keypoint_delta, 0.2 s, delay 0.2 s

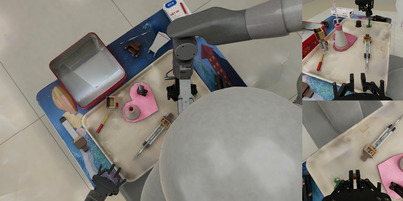R 93 1148 181, 4 88 -48, -100 0 -9, 5. L -111 1177 -28, 48 34 81, 86 0 -51, 15. Camera 1241, 0 99 16, 100 0 0

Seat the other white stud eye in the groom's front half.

R469515463510500504521500499 L500500500496500502504500497
